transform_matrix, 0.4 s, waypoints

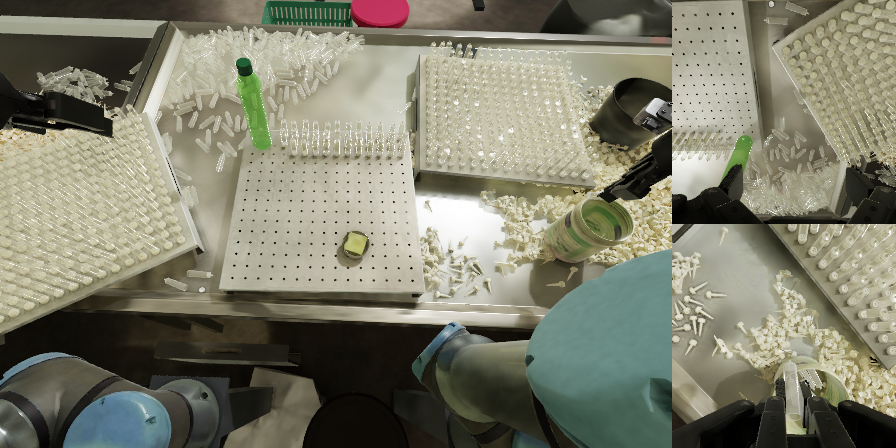R 417 -515 229, 5 5 -100, 71 -70 0, 14. L 380 357 411, 48 -2 -88, 1 100 -2, 87. Camera 86 2 747, 43 1 -90, 3 -100 1
right matrix: 0.697 0.715 0.053 0.417 0.713 -0.699 0.051 -0.515 0.073 0.002 -0.997 0.229; gripper: 0.014
left matrix: -0.879 0.014 0.477 0.380 0.004 1.000 -0.021 0.357 -0.477 -0.016 -0.879 0.411; gripper: 0.087

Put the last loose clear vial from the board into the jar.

right matrix: 0.698 0.715 0.036 0.408 0.714 -0.699 0.037 -0.567 0.051 0.000 -0.999 0.180; gripper: 0.000
left gripper: 0.088
